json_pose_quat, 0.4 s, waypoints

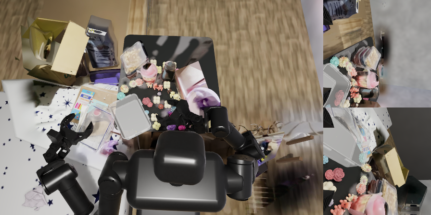R 330 72 182, 44 78 -44, 82 -55 -14, 94. L 264 436 218, 89 -37 -26, -38 -93 1, 94. Camera -1 47 1177, 32 2 -95, 4 -100 -1
{"right": {"position": [0.330, 0.072, 0.182], "rotation": [0.303, -0.765, -0.367, -0.435], "gripper": 0.094}, "left": {"position": [0.264, 0.436, 0.218], "rotation": [0.120, 0.778, -0.151, 0.597], "gripper": 0.094}}

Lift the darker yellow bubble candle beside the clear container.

{"right": {"position": [0.254, 0.048, 0.067], "rotation": [0.180, -0.803, -0.486, -0.295]}}
